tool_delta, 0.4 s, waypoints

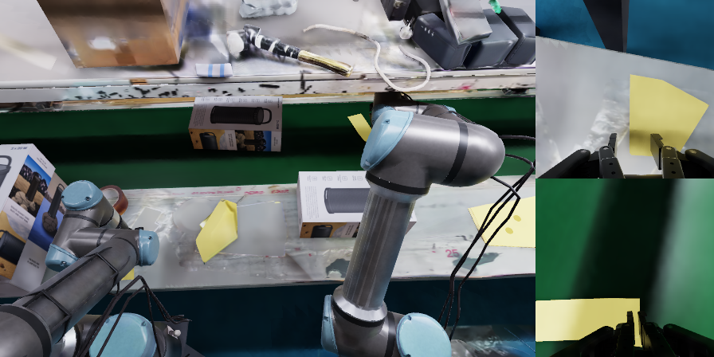R 412 936 811, 16 99 5, 32 0 -95, 9. L -418 938 377, 0 100 0, -97 0 -23, 44. Camera 972, 0 83 56, 100 0 0

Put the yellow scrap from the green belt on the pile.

R468494494501499507491 L500500500500500500501
